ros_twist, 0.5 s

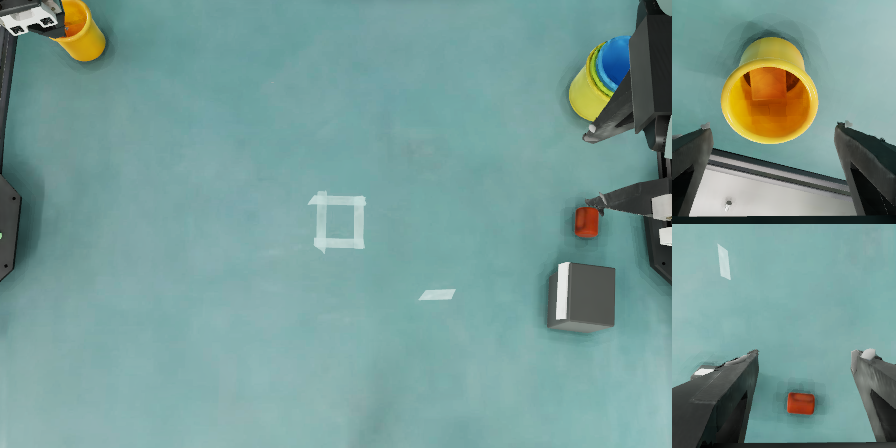R 8 -217 233, 3 40 -92, 100 -6 0, 48. L 254 326 100, -1 0 -100, -95 -31 1, 66. Camera -131 7 668, 21 -1 -98, -1 -100 1

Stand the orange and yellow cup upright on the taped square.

right_twist: {linear: {x: 0.000, y: 0.000, z: 0.000}, angular: {x: 0.00, y: 0.00, z: 0.00}}
right_gripper: {position: 0.048}
left_twist: {linear: {x: 0.003, y: 0.000, z: -0.025}, angular: {x: 0.00, y: 0.00, z: 0.00}}
left_gripper: {position: 0.066}
